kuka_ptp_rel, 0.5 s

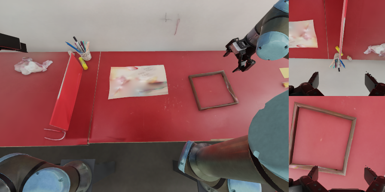R joints 62 -86 110 -117 -88 43, 507 -433 172, 7 2 -100, 94 33 7, 87. L joints 73 -127 111 -104 -83 -15, 373 378 436, 51 -2 -86, 0 100 -3, 87. Camera 89 8 746, 40 -2 -92, -2 -100 1

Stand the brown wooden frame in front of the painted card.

R: PTP_REL {A1 2.01, A2 5.05, A3 -0.35, A4 -2.24, A5 -1.90, A6 10.02}
